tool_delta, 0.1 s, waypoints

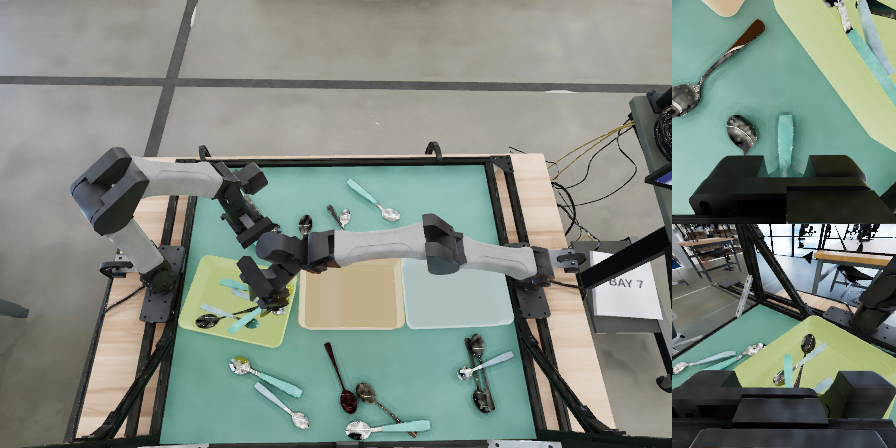R -193 955 226, -68 51 -53, -60 4 80, 46. L -263 1005 463, 13 98 -16, -78 1 -62, 12. Camera 1019, -1 91 42, 100 1 0

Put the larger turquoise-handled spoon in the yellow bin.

R536469470499504497499 L500500500501499501488
